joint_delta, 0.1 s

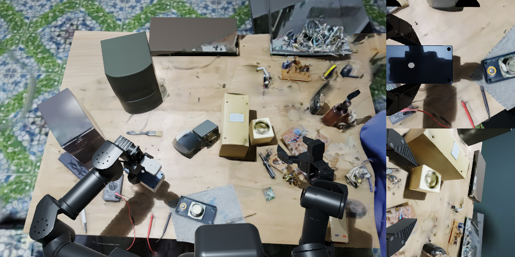R joints 4 -14 -21 -139 11 74 49, 482 -338 167, 78 23 -58, 27 -96 -2, 108. L joints -57 66 -66 -109 -13 6 -87, 396 279 92, -3 -4 -100, -81 58 0, 80. Camera 78 57 1282, 40 0 -92, -4 -100 -2

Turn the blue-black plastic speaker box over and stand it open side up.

R530464495509485430539500 L503502516528565481510459
